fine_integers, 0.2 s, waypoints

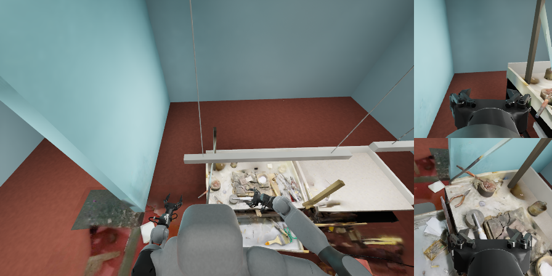R 399 -305 154, 45 45 -77, 88 -38 30, 89. L 419 216 165, 95 -15 -26, -16 -99 1, 89. Camera -40 -42 1300, 66 1 -75, -1 -100 -3
39885,-30534,15365,-23144,-16884,-10208,8940,41870,21594,16547,24103,-1840,18466,8940

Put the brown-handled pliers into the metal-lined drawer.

41105,-22335,14377,-18561,-21972,-9718,8940,41870,21594,16547,24103,-1840,18466,8940
